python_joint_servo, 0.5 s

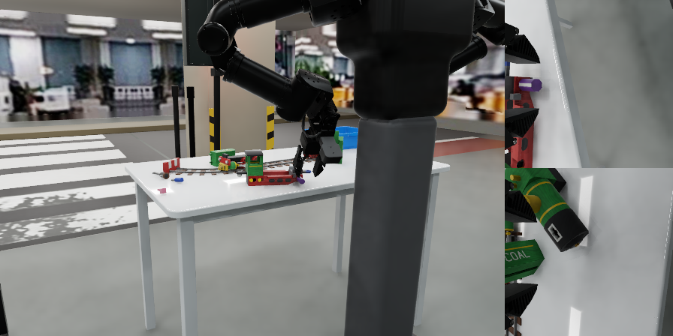R joints 121 -97 -71 -138 89 -4 51, 306 -250 109, 54 7 -84, -12 99 1, 67. L joints 113 126 32 -137 -106 21 -71, 185 144 58, 51 -16 -85, 31 95 0, 49. Camera -729 828 344, 86 -46 -23, -47 -88 0
right.servo_j([2.112, -1.693, -1.244, -2.409, 1.551, -0.079, 0.893])
right.gripper.move(0.067)
left.servo_j([1.978, 2.207, 0.551, -2.391, -1.853, 0.361, -1.237])
left.gripper.move(0.049)

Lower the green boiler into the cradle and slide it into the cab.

right.servo_j([2.268, -1.775, -1.176, -2.366, 1.629, 0.386, 1.058])
right.gripper.move(0.068)
